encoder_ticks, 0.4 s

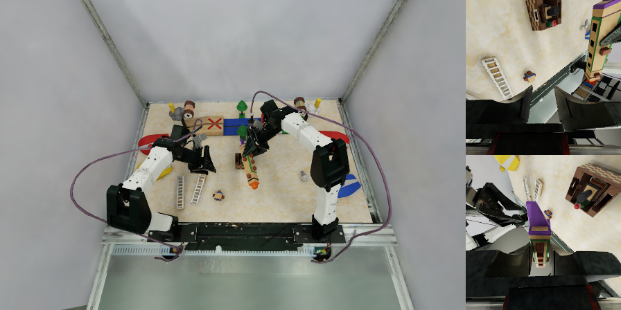R joints 26 113 98 -63 -48 22, 290 -14 180, -21 73 -65, 6 -65 -76, 31. L joints -13 80 60 -52 39 -12, 229 142 151, 10 -67 -73, -16 -74 66, 49. Camera -156 12 972, 49 4 -87, 1 -100 -4
2346,3332,3165,1329,1506,2298,31,1898,2953,2728,1459,2491,1909,49

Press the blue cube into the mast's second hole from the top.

2310,3288,3139,1364,1580,2281,0,1883,2917,2651,1546,2553,2076,53
